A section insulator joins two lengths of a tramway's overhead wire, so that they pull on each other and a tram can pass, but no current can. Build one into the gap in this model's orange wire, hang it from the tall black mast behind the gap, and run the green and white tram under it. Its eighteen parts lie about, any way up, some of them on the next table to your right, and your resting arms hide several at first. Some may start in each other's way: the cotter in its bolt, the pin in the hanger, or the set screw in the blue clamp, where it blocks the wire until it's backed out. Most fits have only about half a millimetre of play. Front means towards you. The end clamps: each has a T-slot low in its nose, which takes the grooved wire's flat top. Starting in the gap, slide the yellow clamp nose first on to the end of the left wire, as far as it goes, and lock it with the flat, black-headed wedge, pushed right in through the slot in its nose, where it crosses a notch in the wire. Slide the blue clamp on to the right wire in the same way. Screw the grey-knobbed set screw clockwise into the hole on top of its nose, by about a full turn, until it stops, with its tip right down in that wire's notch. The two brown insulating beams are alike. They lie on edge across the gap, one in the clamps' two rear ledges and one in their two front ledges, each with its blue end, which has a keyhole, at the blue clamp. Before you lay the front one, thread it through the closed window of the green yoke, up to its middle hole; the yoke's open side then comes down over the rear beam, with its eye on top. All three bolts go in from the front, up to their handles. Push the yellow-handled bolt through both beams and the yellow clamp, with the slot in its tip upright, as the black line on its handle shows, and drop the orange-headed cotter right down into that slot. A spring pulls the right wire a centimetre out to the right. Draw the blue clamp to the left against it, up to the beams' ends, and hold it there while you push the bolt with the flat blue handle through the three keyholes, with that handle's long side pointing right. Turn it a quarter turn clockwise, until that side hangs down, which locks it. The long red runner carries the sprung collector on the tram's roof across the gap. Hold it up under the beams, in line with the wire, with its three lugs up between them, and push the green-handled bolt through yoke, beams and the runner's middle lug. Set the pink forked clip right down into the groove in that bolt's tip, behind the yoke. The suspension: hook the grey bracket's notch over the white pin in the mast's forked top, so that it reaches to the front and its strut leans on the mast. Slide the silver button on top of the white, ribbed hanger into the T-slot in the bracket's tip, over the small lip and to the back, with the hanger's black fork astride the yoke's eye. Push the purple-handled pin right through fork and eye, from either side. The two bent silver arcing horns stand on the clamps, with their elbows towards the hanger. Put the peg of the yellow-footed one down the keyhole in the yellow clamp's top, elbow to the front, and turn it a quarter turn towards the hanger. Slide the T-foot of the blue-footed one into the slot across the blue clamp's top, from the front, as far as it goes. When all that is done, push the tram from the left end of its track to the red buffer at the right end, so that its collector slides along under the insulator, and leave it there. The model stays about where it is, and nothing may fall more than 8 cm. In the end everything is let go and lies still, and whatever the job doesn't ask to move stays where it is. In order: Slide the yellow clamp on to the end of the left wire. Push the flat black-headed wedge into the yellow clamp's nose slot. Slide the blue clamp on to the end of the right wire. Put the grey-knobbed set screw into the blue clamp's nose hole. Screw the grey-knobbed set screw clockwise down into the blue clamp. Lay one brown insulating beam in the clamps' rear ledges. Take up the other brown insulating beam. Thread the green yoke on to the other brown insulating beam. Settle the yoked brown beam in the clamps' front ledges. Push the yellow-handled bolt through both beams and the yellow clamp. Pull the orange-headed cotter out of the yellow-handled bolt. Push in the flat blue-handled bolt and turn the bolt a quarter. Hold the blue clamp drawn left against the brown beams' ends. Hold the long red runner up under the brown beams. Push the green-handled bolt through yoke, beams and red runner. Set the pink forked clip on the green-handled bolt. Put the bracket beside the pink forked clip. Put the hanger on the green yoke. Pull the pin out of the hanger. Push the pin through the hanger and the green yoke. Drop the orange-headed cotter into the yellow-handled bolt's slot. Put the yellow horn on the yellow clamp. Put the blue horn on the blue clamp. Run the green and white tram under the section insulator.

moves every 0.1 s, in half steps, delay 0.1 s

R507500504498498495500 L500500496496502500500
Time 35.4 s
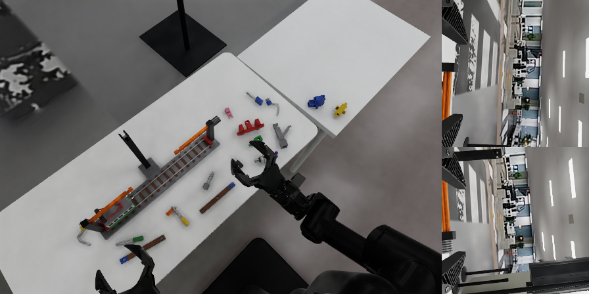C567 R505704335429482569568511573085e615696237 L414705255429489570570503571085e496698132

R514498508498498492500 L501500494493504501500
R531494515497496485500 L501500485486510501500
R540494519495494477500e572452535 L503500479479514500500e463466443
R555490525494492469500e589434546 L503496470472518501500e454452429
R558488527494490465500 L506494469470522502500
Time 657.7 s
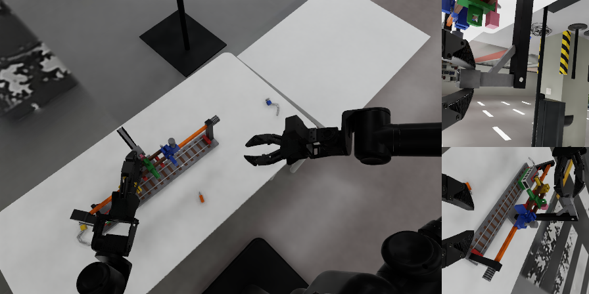C567 R513701328418556513517501599031e636620293 L431693323510503599496400504026e429666176

L496502503
L497502501
hold
hold
L496500500
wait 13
L498500499
L500500500502500501490
L500500500502500501514
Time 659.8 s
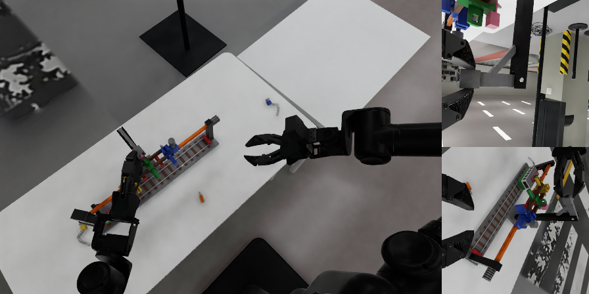C567 R513701328418556513517501599031e636620293 L431693323510503599497400503026e429667176

L500500500501500498511
L500500500501500498509
hold
hold
hold
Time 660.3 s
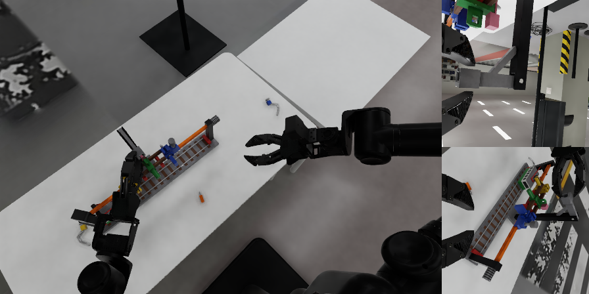C567 R513701328418556513517501599031e636620293 L431694323510503599496400503035e429667176

hold
L498498492
L498496483
L496498475
L495498477
L495498479
L498498483
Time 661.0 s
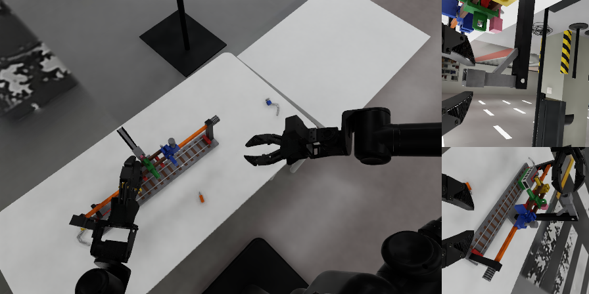C567 R513701328418556513517501599031e636620293 L431694319511503599496400503035e429666172

L498498487
L495498488
L494498485
L494498485
L498500492
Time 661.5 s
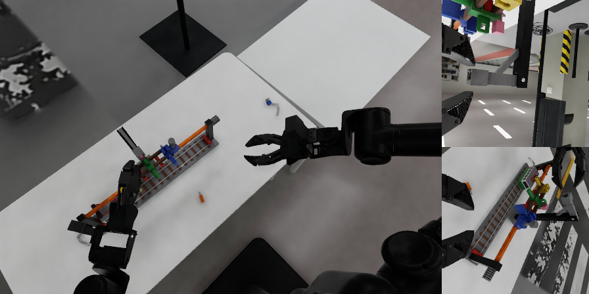C567 R513701328418556513517501599031e636620293 L430693315511503599496400503035e428666169

L497498496
hold
hold
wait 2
R504506502502500496522 L498500492498502504500
R508512502506500494522 L499500486497502510500
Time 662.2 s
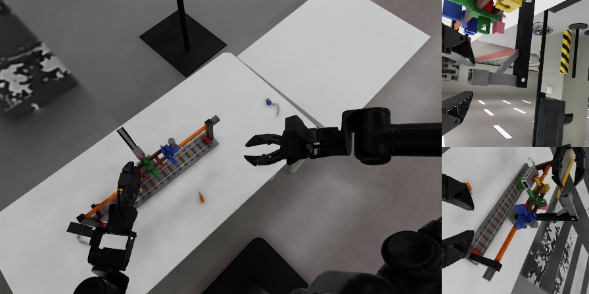C567 R513701328419557513517501599032e636620293 L430693314511503599496400503035e428665167

R513524505512500486518 L497502473495504518500
R518536505515498481509 L500502463492504523500
R520546504520498477500 L496504452491506529500
R526554507522498473500 L500502445491508534500
R525556505523498471500 L498504442490508535500
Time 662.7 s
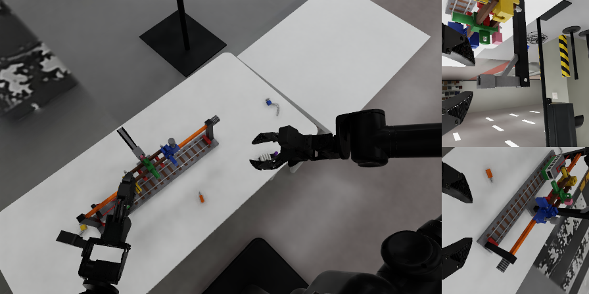C567 R518710330429567521515485598052e634622295 L429694305513511599516402508035e426660160

R526556507524498472500 L498504442490508535500
R525554505523498471500 L498504442488508534500
R527556506523498471500 L498504442488508534500
R524554506524498472500 L500502443491508534500
R526558503523498471500 L500504443491508534500
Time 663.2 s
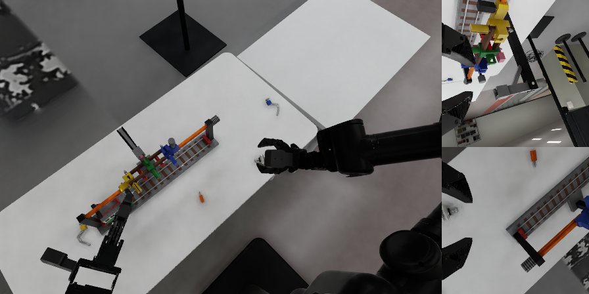C567 R526725334448577537508461592052e629630300 L428696290514524596547413515035e425651147

R526558503523498471500 L500504441488508534500
R525556505523498471500 L498502442488508534500
R527560506523498471500 L500502443491508534500
R528560506523498471500 L498504442490508535500
R528562506520500472500 L500504441488506534500
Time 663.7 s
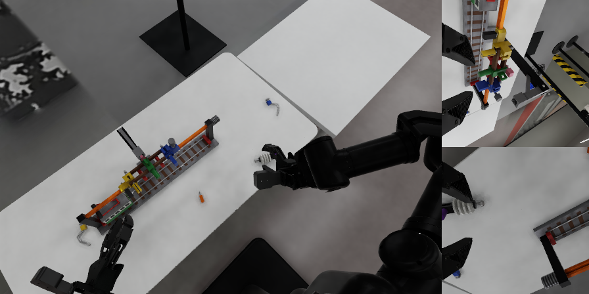C567 R533739337468578554494441581052e620646306 L427697275511537592573434518035e427643135

R525564509518500476500 L498502442491506534500
R518558510512500482500 L500502443491508534500
R516552509508500486500 L498506442488508534500
R509536509505500491500e478514506 L500502443488508534500
R505526507e484502507 L500502443490508535500
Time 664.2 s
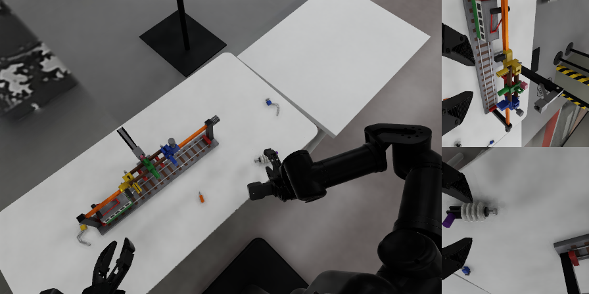C567 R537752339480575564483433573052e610659307 L426699260503549587591462518035e432636124

R500510509 L499498468496504520500
R501504503 L499500472496502516500
L499504465493504521500
L498506462491504520500
L501504478496502511500
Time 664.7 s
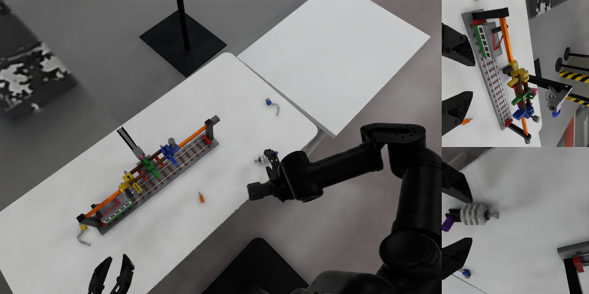C567 R538754340481574564482433572052e608659308 L425699250496554584597484515035e437631117

L500504484497502510500
L499504481497502510500
L500504479497500510500
L499504481495500509500
L501504485496502507500
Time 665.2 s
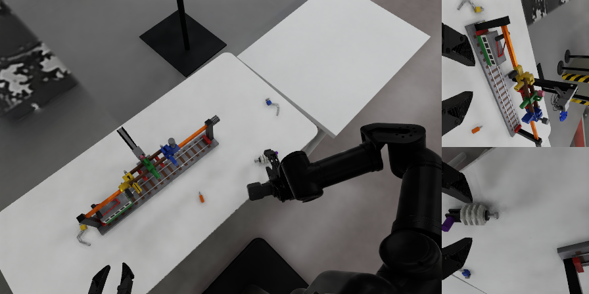C567 R538754340481574564482433572052e608659308 L425699246492555583599494514035e440629114

L499502486498502508500
Re494490506 L499502486498502508500
Re494490506 L501504489
R500498504 L501504494
L501502498
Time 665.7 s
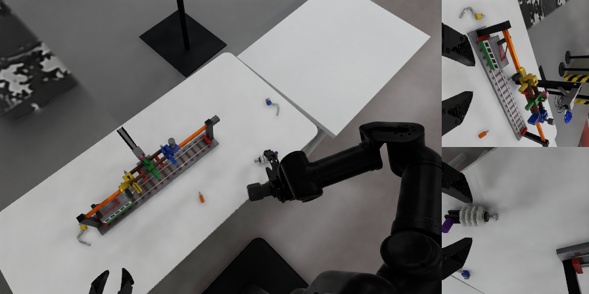C567 R538754340481574564482433572052e608659309 L425700243490556582599500513035e442627112

hold
hold
R500506504501498503500
R498512508503496504500
R501522510503496504500
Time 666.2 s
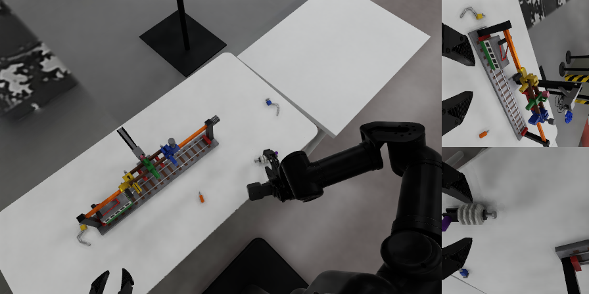C567 R537755341479574564482432572052e608658309 L425700242490557582599500513035e442627112

R500528512502494505500
R503530511
R504528509
R498522508
R495518504
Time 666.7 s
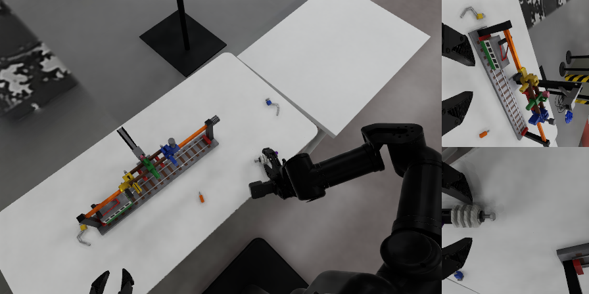C567 R537760345475572565482431570052e609659308 L425700242490557582599499513035e442627112

R499514502
R497510501
R499508497500500500460
R500506496498500499460
R501506494498500499460
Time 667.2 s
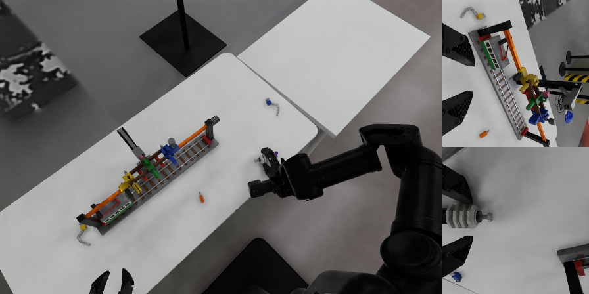C567 R536762346475572565482430570042e608660308 L425700242490557582599499513035e442627112

R498504495498500499465
R498504495500500500465
R498504495500500500465
R500498496
R499494497
